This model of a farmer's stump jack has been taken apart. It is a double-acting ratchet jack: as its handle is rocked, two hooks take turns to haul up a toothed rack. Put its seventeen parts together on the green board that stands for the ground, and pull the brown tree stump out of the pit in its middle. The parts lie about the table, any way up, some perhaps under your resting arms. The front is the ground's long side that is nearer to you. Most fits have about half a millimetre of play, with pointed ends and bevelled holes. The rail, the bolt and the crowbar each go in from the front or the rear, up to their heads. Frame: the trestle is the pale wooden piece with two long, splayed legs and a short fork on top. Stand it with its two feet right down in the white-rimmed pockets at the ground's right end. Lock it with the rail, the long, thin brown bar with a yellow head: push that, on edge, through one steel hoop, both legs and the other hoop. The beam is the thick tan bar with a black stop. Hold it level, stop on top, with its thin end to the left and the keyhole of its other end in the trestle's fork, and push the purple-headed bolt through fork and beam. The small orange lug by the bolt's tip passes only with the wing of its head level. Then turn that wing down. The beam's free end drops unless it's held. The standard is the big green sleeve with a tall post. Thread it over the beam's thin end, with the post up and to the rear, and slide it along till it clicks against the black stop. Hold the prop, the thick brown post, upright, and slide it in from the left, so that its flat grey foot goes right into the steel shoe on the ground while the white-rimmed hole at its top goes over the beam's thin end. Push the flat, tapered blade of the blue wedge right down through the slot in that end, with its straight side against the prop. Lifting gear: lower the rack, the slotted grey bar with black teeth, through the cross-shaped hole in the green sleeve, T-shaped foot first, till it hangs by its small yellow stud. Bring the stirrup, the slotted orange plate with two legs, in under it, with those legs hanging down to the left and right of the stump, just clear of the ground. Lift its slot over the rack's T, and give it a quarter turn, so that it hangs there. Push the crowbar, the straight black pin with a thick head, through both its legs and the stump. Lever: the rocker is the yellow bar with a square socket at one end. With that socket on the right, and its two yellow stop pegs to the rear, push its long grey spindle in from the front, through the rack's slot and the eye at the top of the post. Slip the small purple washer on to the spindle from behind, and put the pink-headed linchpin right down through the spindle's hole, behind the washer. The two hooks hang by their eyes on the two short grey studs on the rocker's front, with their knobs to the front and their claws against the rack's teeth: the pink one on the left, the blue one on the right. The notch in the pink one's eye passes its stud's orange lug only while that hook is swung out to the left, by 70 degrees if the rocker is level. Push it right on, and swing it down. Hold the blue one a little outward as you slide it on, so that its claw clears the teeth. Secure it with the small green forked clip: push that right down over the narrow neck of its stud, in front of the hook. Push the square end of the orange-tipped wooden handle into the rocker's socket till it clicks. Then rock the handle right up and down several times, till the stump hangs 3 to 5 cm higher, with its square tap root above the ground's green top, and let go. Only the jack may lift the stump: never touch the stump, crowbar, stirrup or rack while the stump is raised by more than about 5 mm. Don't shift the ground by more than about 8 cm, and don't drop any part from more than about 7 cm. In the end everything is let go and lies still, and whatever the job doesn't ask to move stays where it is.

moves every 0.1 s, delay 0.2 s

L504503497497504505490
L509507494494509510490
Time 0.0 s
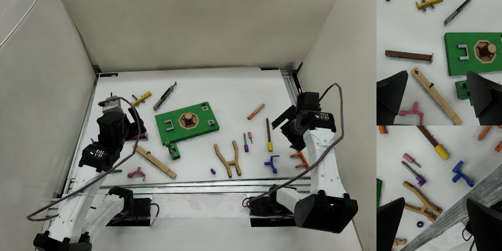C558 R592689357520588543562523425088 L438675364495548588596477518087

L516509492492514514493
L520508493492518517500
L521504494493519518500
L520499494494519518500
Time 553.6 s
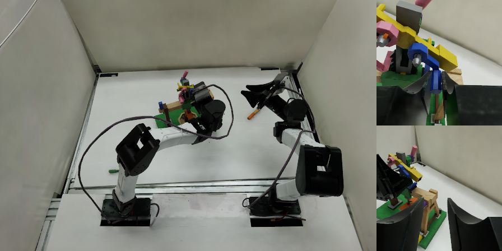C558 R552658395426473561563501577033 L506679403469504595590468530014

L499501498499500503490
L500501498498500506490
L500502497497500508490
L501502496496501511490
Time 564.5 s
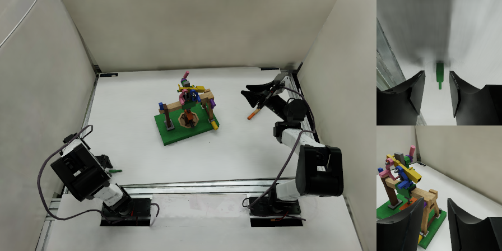C558 R552658395426473561563501577033 L404734335502600499493501600035

L500504504
L500502504
L500502504
L500502504
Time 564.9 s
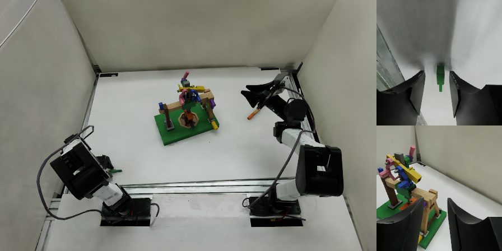C558 R552658395426473561563501577033 L404735335503600499493501600035

L500502503
L500502502
hold
hold
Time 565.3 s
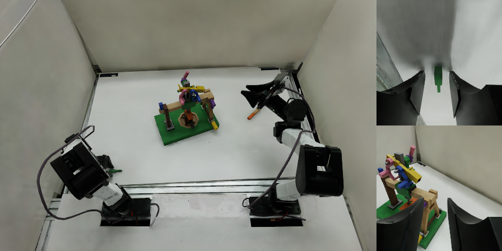C558 R552658395426473561563501577033 L404736336502600500493500600035

hold
hold
hold
L501500499500500500465
L500499499500500500465
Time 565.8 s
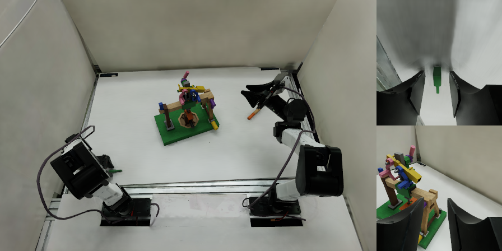C558 R552658395426473561563501577033 L404736336502600500492500600035

L500499499500500500477
L500499500500500500491
L503499496498500499491
L506498493497500498491
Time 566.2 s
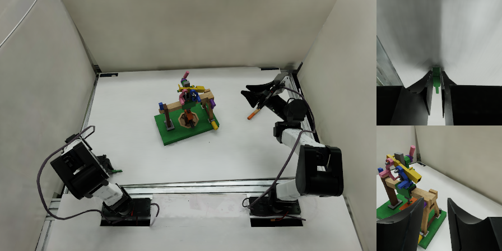C558 R552658395426473561563501577033 L404736336502600500492500600010

L507488492497501497491
L508478492497501496491
L511463500501506498491
L512450510507511501491
L519447516511518502491
L528451514512522501491
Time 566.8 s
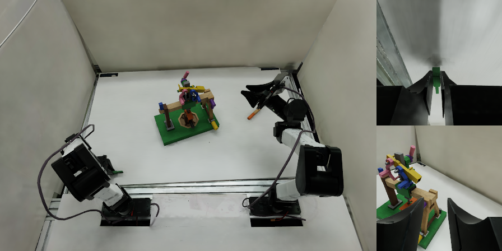C558 R552658395426473561563501577033 L407730335504600499495501600010

L534458510511524500491
L535461508510525500491
L533461510511526500491
L531461512512526501491
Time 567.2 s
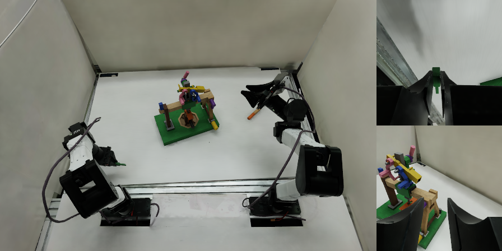C558 R552658395426473561563501577033 L416717339502599510517489598010

L531461513513526501491
L532461513513526501491
L531460513514526501491
L531460514514525502491
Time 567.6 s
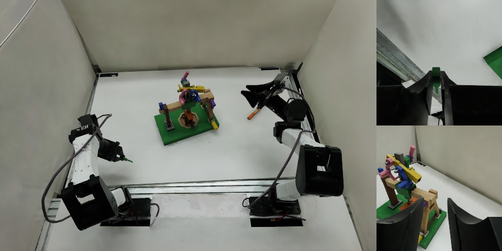C558 R552658395426473561563501577033 L425708343505598520541479589010

L531461514514525502491
L532461514515526502491
L531461514515526502491
L531460515516526502490
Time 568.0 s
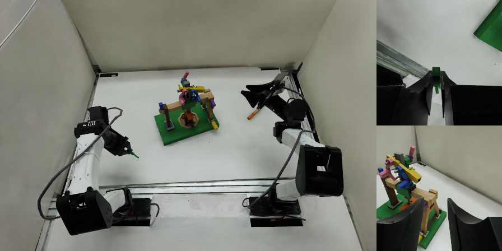C558 R552658395426473561563501577033 L435698347510595530562471573011

L531460516516526502490
L531460516516526501490
L531461516516526501490
L532462517516526501490
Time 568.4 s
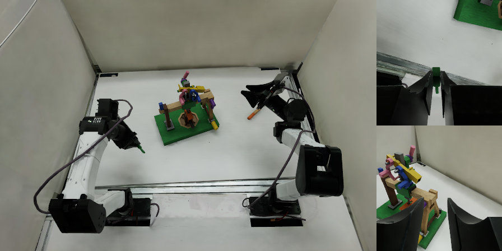C558 R552658395426473561563501577033 L444689351517591539578464551011

L533462518517527502490
L534461519518527501490
L534461521519527501490
L534460523520527500490
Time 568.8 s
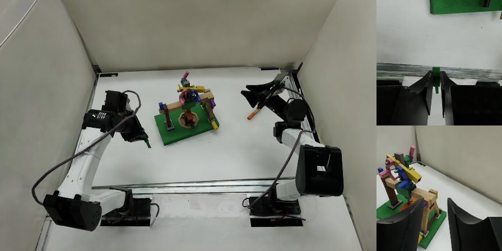C558 R552658395426473561563501577033 L454680354526587542588461526011

L535460524521527500490
L535459524522527499490
L536459525522528499490
L537459525523528499490
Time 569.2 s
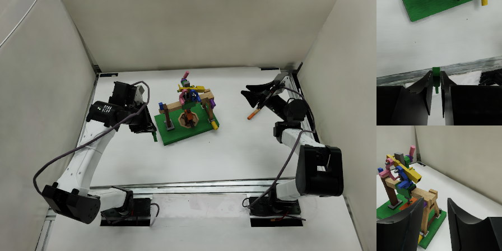C558 R552658395426473561563501577033 L463673359536582545592460499011

L538459526523528498490
L538460525524528498490
L538460526524528497490
L539459527524528497490
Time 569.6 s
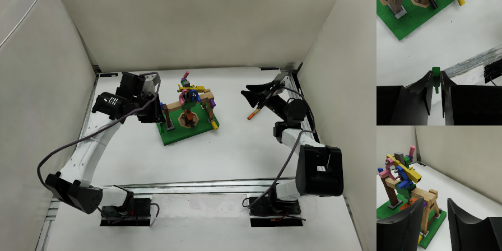C558 R552658395426473561563501577033 L473666364547576545588462472011

L539460528525528496490
L540461528525528496490
L539463528526528495490
L540463529526528495490
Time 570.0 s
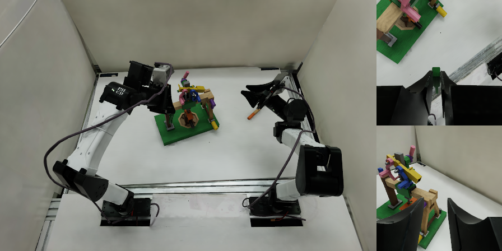C558 R552658395426473561563501577033 L483659372558569543578467447011

L540464531527528494490
L541465533527528494490
L540469536527527493490
L538471539527526493490
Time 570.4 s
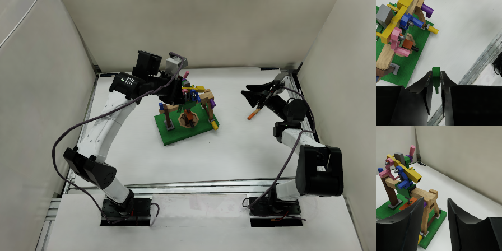C558 R552658395426473561563501577033 L494655380569561538563475426011

L529474531523521493490
L525480532521518493490
L522484532519515494491
L521485534518514494490
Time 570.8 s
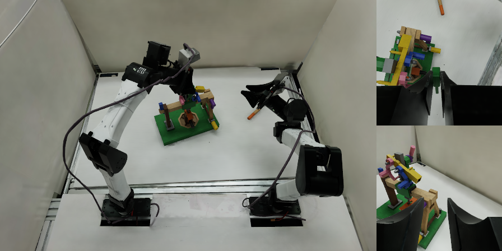C558 R552658395426473561563501577033 L503654390578555532547484413011

L515484527516510494490
L509487524514508494490
L505485521514506494491
L505486522513506494490
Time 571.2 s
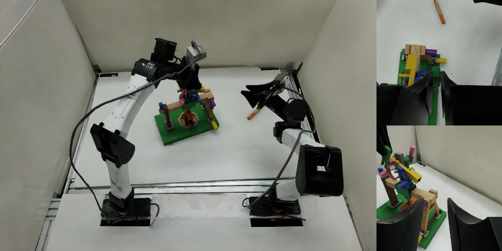C558 R552658395426473561563501577033 L508656397581551528538490408011

L505490521511505495490
L503492516509504496490
L500489510509503496490
L498487507509503496490
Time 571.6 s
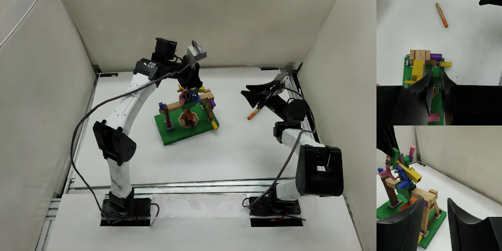C558 R552658395426473561563501577033 L509659401582550527536491407011

L497490505508503496490
L495490503507502497490
L495487503508502496490
L495483502508502496491
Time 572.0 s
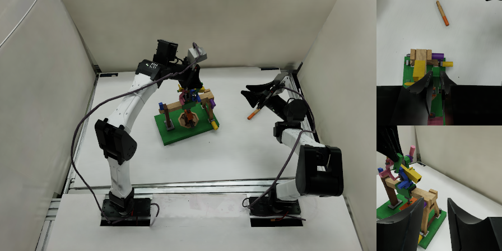C558 R552658395426473561563501577033 L509662402583550526535491407011

L495483503508502497490
L495483503508501497490
L495483503508501497490
L495483503507501497490
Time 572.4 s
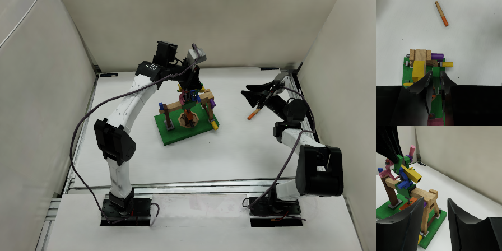C558 R552658395426473561563501577033 L509662401583549526535491407011

L495483504507501498490
L495484503507501498490
L496485503507501498490
L498486502506500498490
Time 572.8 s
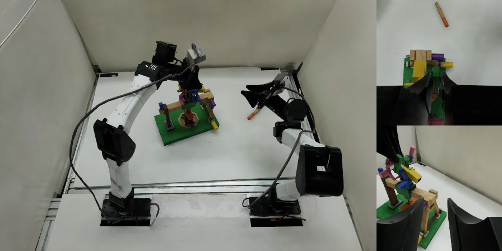C558 R552658395426473561563501577033 L508661402584548526534492406011

L501489499504501498490
L503494498
L503500499
L503503499
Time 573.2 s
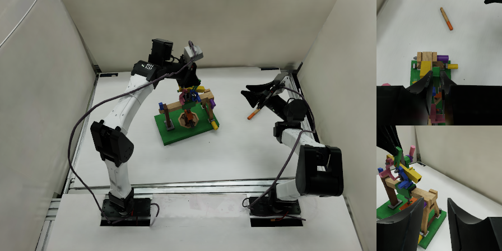C558 R552658395426473561563501577033 L507657403584545530534498406011

L503503499
L503503499
L503503499
L502503500
L501503500
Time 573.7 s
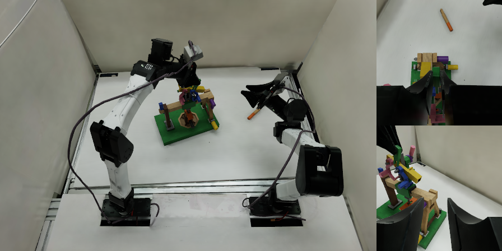C558 R552658395426473561563501577033 L507656403585544529534498406011

L501503501
L501503501
L501503501
L502501501501499502490
L504498500503499503490
L505500499503499503490
L504505498502499503490
L502510499501498503490
L500512500501498503490
L497513501501498503490
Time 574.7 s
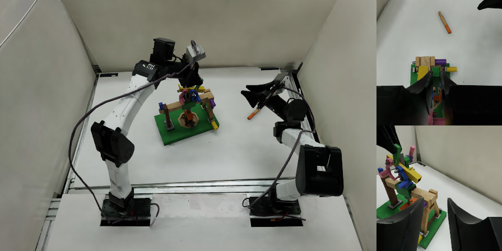C558 R552658395426473561563501577033 L510655401585544528532499405011

L494510501502497502490
L493506501503497502490
L492502502503497502490
L492496503504498501490
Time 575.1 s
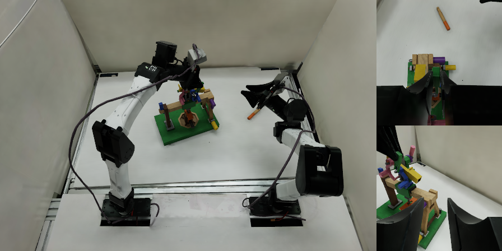C558 R552658395426473561563501577033 L510661401584547527532497405011

L491495504504497501490
L491495505504497501490
L491495505504497501490
L491495505504497501490
L491495505504497501490
L492495505504497501490
L492495504504498501490
L493496503503498501490
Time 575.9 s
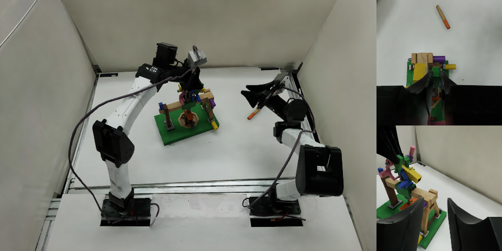C558 R552658395426473561563501577033 L510661402584546527532498405011

L496497500
hold
hold
L501502499
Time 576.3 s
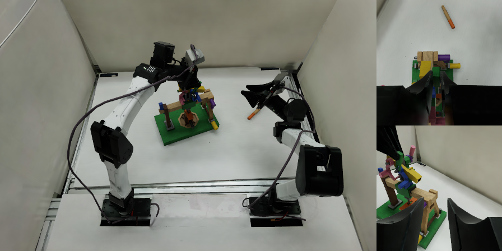C558 R552658395426473561563501577033 L507660403583546531534501406011

L501502499
L501502499
L502500500
hold
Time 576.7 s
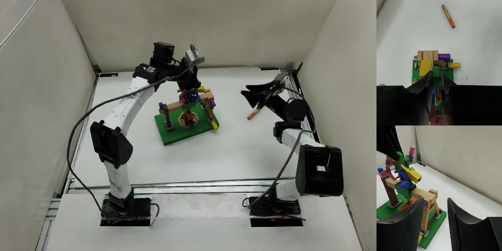C558 R552658395426473561563501577033 L507660403583546531534501406011

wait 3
L501500500
L501501500501500500490
L500503500
L499504500
L498505500
L498503500
L497505499
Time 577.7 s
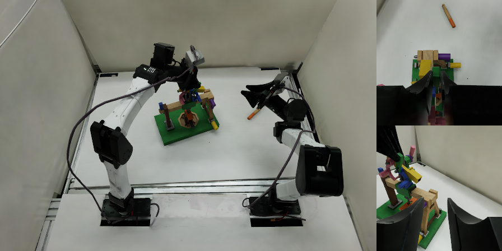C558 R552658395426473561563501577033 L507661403583546531534501406011

L496508499
L495510498
L495512498
L495513498
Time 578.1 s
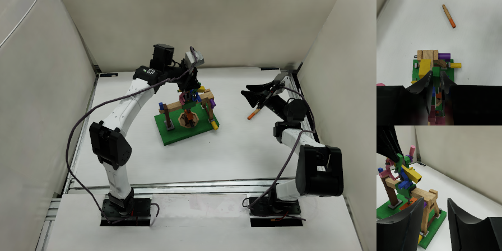C558 R552658395426473561563501577033 L507661402584545531534502406011

L495512499
L496509500
L497506500
L497506500
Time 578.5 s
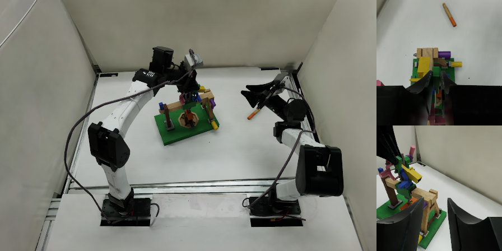C558 R552658395426473561563501577033 L506663402583545531534503406011

L497506500
L498505500
L499503500
L499502500
L499502500
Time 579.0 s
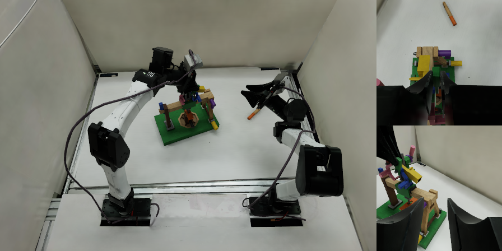C558 R552658395426473561563501577033 L506664402583546531534502406011

L499502499
L499502499
L499502500
L499502500
L500502500
L500502500
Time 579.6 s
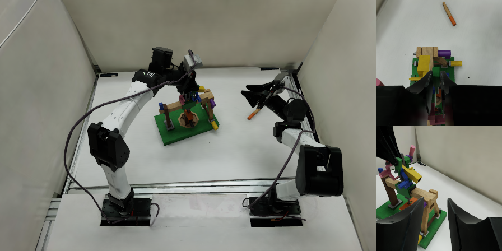C558 R552658395426473561563501577033 L506664402584545531534502406011

L500502500
R502504502496501501505 L500501500499500500514
R503508504491503503505 L501500500500500500512
R505511506488504504500 L500502498499500501511
R507512507485506505500 L500503496498501501500
R509512508481508507500 L496499493497501501500
R511511508478510508500 L493493491497501501500
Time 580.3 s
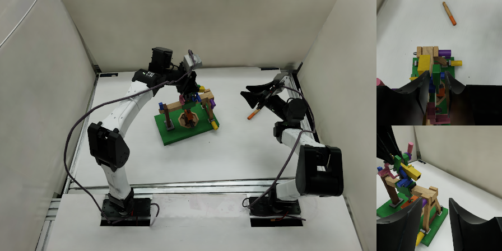C558 R552661396427477564564508576037 L506664402583546531534502406022

R511508506479510508500 L492477497501500498500
R510505506481510508500 L493459503506499495500
R509503506483509507500 L496443509512498491500
R507499505488507505500 L500450506510499492500
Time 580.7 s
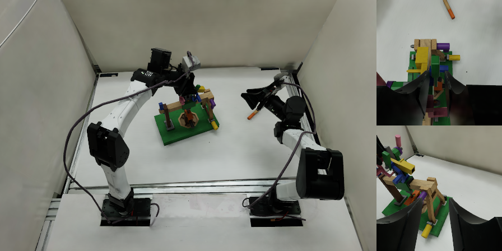C558 R555667398433487573569528567037 L502664401582548531535500406022

R507498505488507505500 L491466492509495490500
R508498505487508505500 L482474479508491488500
R507496504488508504500 L479479475507491487500
R507496504487509504500 L476472477510488485500
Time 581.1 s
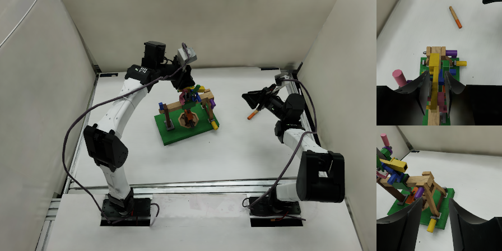C558 R557671400439496579571541557037 L499659401583543536539503408022

R507498503486509504500 L477473482513487484500
R506498503487508504500 L479486484509487485500
R506499502486508504500 L477488483509486485500
R506500502485509503500 L475484484511486483500
